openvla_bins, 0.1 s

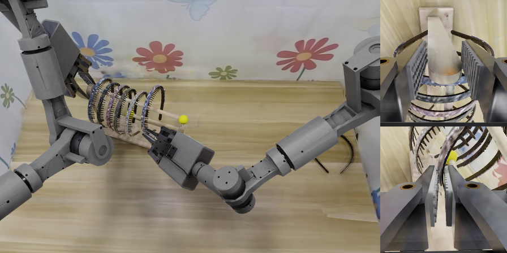R -101 21 819, -60 -35 72, 49 -87 -1, 5. L -266 -98 830, 18 40 90, 32 -89 33, 32. Camera 878, 0 -49 -87

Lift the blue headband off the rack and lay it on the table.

129 122 111 128 128 128 0 128 128 128 128 128 128 88
